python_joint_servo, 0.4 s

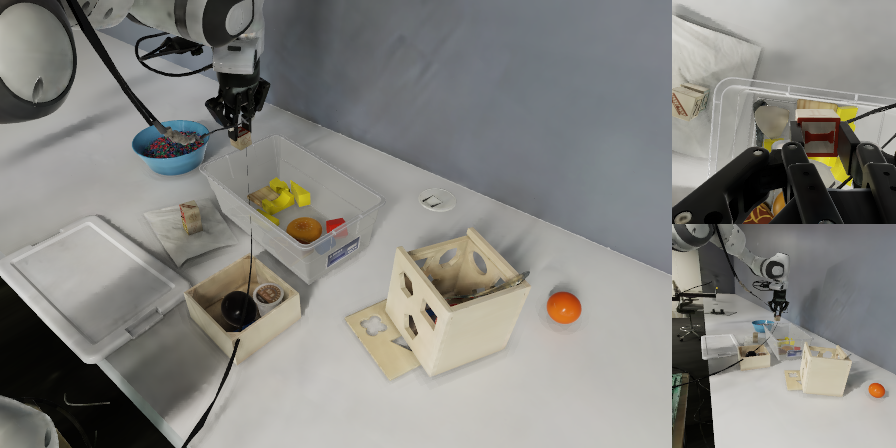R joints 31 22 -9 -92 13 118 108, 619 306 173, 1 16 -99, 100 0 1, 29. Camera 89 -397 661, 58 50 -64, 65 -76 -1
arm.servo_j([0.546, 0.386, -0.157, -1.599, 0.232, 2.058, 1.887])
arm.gripper.move(0.029)

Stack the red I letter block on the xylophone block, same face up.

arm.servo_j([0.634, 0.183, -0.171, -1.880, 0.162, 2.145, 2.114])
arm.gripper.move(0.000)
